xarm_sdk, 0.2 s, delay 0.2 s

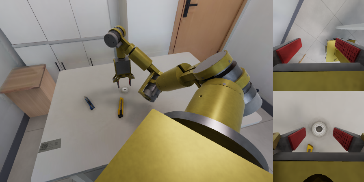R 482 -518 48, 0 0 -100, -62 -79 0, 70. L 411 425 67, 0 -2 -100, -1 -100 2, 83. Base. Head -54 46. Camera 36 -52 644, 42 -56 -71, -81 -59 0
right.set_servo_cartesian([482.3, -518.0, 47.6, 180.0, -0.3, -38.1])
right.set_gripper_position(716)
left.set_servo_cartesian([410.8, 425.5, 67.1, 178.7, 0.1, -0.5])
left.set_gripper_position(850)
base.move(0.0, 0.0, 0.0)
head.move(-53.8, 45.7)

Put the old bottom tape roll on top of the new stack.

right.set_servo_cartesian([482.1, -514.5, 38.9, 180.1, -0.1, -37.7])
right.set_gripper_position(730)
left.set_servo_cartesian([410.9, 425.4, 67.3, 178.7, 0.0, -0.5])
head.move(-53.7, 45.7)
